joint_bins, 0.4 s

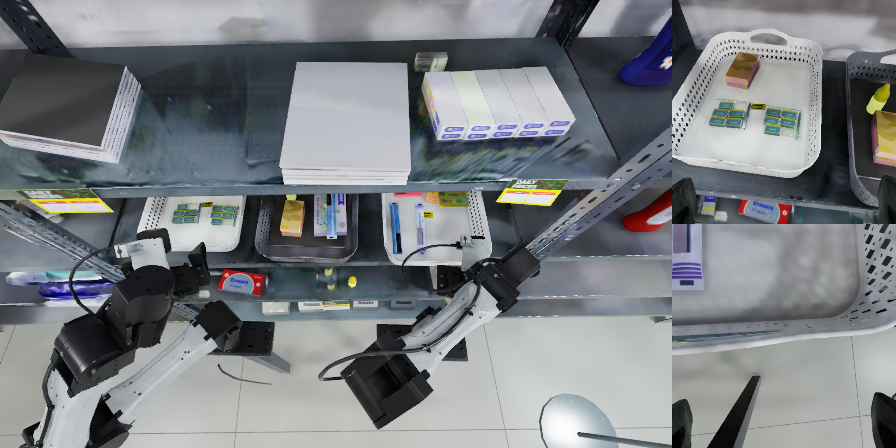R joints -52 42 28 -56 -20 -49, 141 -321 464, 47 -6 -88, -2 -100 5, 89. L joints -41 10 53 -80 -42 -29, 119 277 640, 89 11 -45, 15 -99 4, 89. Camera -125 -44 1241, 46 3 -89, 3 -100 -2

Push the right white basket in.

159 145 126 158 139 159 233 128 128 128 128 128 128 230
